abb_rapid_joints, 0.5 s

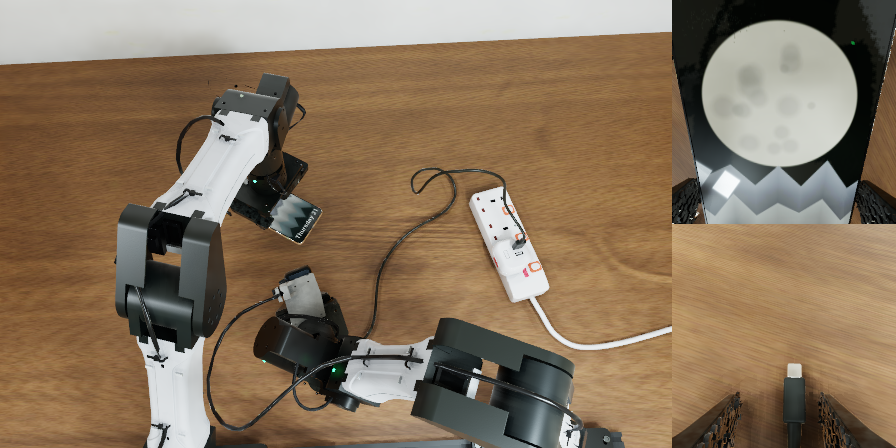R joints 67 115 49 12 35 36, 250 98 16, 72 24 -65, 32 -95 1, 35. L joints -17 126 103 -69 0 -74, 397 133 71, -4 1 -100, 85 -53 -4, 72. Camera 10 26 902, 39 1 -92, -4 -100 -3
T_ROB_R: MoveAbsJ [66.8,114.5,49.3,12.0,34.6,36.1], vmax, fine, tool0;
T_ROB_R: g_MoveTo 34.7;
T_ROB_L: MoveAbsJ [-16.6,125.9,102.8,-69.3,0.0,-74.0], vmax, fine, tool0;
T_ROB_L: g_MoveTo 71.5;

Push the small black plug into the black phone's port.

T_ROB_R: MoveAbsJ [66.4,115.2,49.1,12.2,34.5,36.2], vmax, fine, tool0;
T_ROB_R: g_MoveTo 33.5;
T_ROB_L: MoveAbsJ [-16.6,123.5,101.3,-68.7,-0.3,-75.1], vmax, fine, tool0;
T_ROB_L: g_MoveTo 30.4;
